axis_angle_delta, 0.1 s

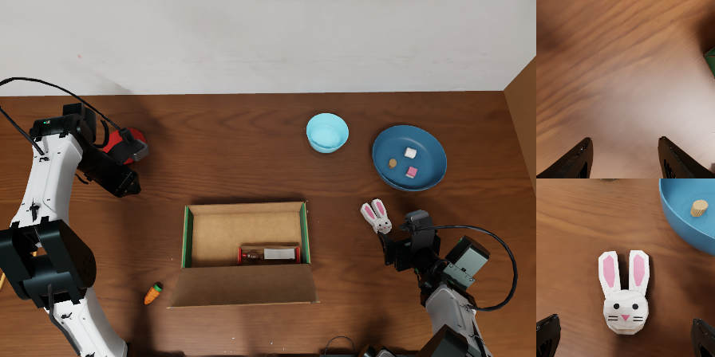R 300 -353 76, 78 23 -58, 28 -96 0, 80. L 413 285 111, -1 -25 -97, -58 -78 21, 40. Camera 78 -32 896, 41 -2 -91, -2 -100 1

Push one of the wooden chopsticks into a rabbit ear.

right position: 0.0 0.0 0.0; rotation: -0.28 -0.40 -0.87 0.1; gripper: 8.0
left position: -0.8 8.2 -0.7; rotation: 0.46 0.05 0.88 12.5; gripper: 4.0
